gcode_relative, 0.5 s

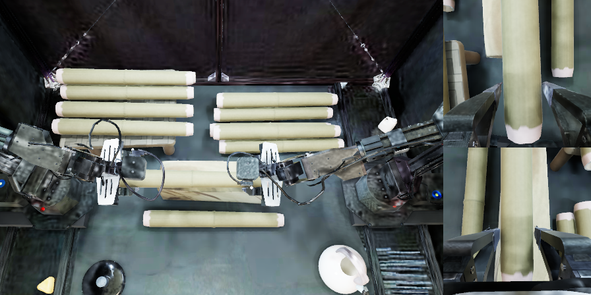R -1 -64 161, 18 56 -81, 98 -1 21, 43. L -2 217 175, 17 -45 -88, -98 1 -20, 48. Camera -303 17 959, 44 -2 -90, -1 -100 2

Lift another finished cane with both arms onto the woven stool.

T1 G91 G1 X82.7 Y61.6 Z32.5 A3.4 B1.7 C1.1 S29.1
T2 G91 G1 X83.1 Y60.9 Z32.9 A-0.2 B0.8 C0.4 S28.7
